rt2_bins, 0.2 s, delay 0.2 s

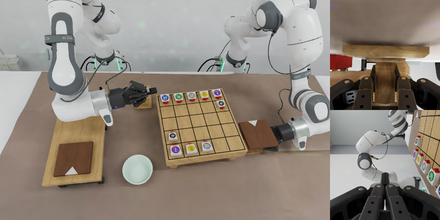R 526 -87 272, -29 96 0, 0 1 -100, 1. L 614 344 37, 14 -92 -37, 99 16 -3, 27. Camera 1052 -54 873, -59 1 -81, 0 100 2

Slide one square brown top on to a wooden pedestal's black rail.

0 128 128 128 128 128 128 254 128 128 128 128 128 128 254
